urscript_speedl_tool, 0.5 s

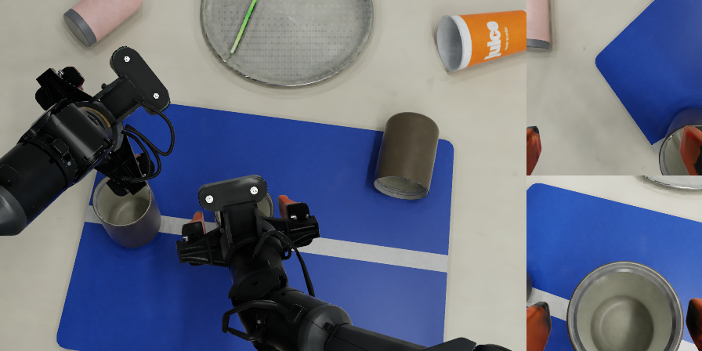R -27 888 306, -14 72 68, 98 1 19, 99. L -192 817 391, -7 88 48, 62 41 -67, 99. Camera 993, 0 93 37, 100 0 0

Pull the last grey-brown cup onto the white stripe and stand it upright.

speedl(in_tool([0.060, 0.094, -0.037, -0.25, -0.11, 0.10]), a=5) # right
rq_move(0) # right
speedl(in_tool([0.066, 0.056, -0.013, 0.04, 0.10, 0.36]), a=5) # left
rq_move(1) # left
